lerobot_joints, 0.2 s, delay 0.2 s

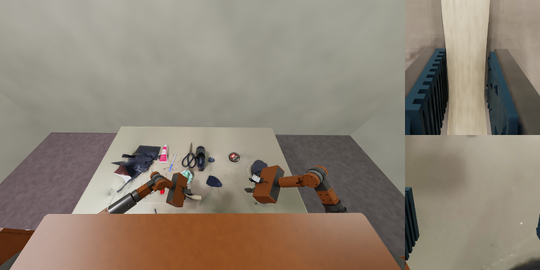R joints 102 -61 -104 -112 50 88 -30, 323 -236 192, 27 43 -86, 84 -54 0, 54. L joints -93 -82 139 -93 -30 69 51, 321 86 23, -5 -50 -87, -99 11 0, 17. Torso joints 106. Base. Camera 58 -1 893, 65 1 -76, 0 -100 -1
{"right_j1.pos": 102.3, "right_j2.pos": -61.4, "right_j3.pos": -104.0, "right_j4.pos": -112.3, "right_j5.pos": 49.9, "right_j6.pos": 88.2, "right_j7.pos": -29.8, "right_grip.pos": 61, "left_j1.pos": -92.7, "left_j2.pos": -82.4, "left_j3.pos": 139.4, "left_j4.pos": -92.7, "left_j5.pos": -29.9, "left_j6.pos": 68.8, "left_j7.pos": 51.4, "left_grip.pos": 20, "t1.pos": 106.3, "forward.pos": 0.0, "left.pos": 0.0, "turn_left.pos": 0.0}

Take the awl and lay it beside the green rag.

{"right_j1.pos": 102.2, "right_j2.pos": -61.4, "right_j3.pos": -103.9, "right_j4.pos": -112.4, "right_j5.pos": 49.9, "right_j6.pos": 88.1, "right_j7.pos": -29.8, "right_grip.pos": 60, "left_j1.pos": -92.7, "left_j2.pos": -82.4, "left_j3.pos": 139.4, "left_j4.pos": -92.7, "left_j5.pos": -29.9, "left_j6.pos": 68.8, "left_j7.pos": 51.4, "left_grip.pos": 60, "t1.pos": 106.3, "forward.pos": 0.0, "left.pos": 0.0, "turn_left.pos": 0.0}
